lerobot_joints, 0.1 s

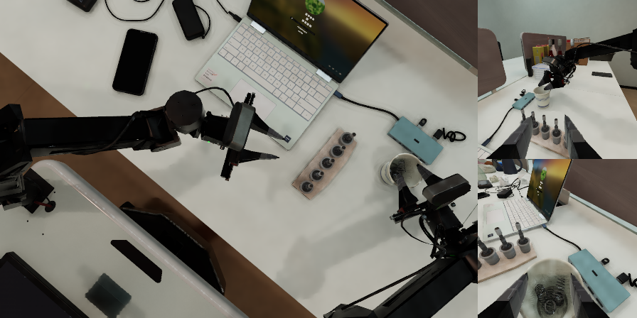R joints -21 153 138 -52 -71 -66, 577 -360 101, 46 83 -32, 87 -49 -1, 46. L joints -35 119 75 44 34 1, 423 -100 207, 37 -93 0, -93 -37 0, 34. Camera 294 -110 889, 10 7 -99, 62 -78 0
{"right_j1.pos": -20.6, "right_j2.pos": 153.2, "right_j3.pos": 138.3, "right_j4.pos": -52.3, "right_j5.pos": -71.2, "right_j6.pos": -66.5, "right_grip.pos": 53, "left_j1.pos": -35.1, "left_j2.pos": 119.0, "left_j3.pos": 74.8, "left_j4.pos": 44.1, "left_j5.pos": 34.0, "left_j6.pos": 1.3, "left_grip.pos": 39}

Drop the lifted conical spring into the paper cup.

{"right_j1.pos": -22.5, "right_j2.pos": 154.9, "right_j3.pos": 147.5, "right_j4.pos": -64.6, "right_j5.pos": -72.9, "right_j6.pos": -72.1, "right_grip.pos": 54, "left_j1.pos": -35.1, "left_j2.pos": 119.0, "left_j3.pos": 74.8, "left_j4.pos": 44.1, "left_j5.pos": 34.0, "left_j6.pos": 1.3, "left_grip.pos": 40}
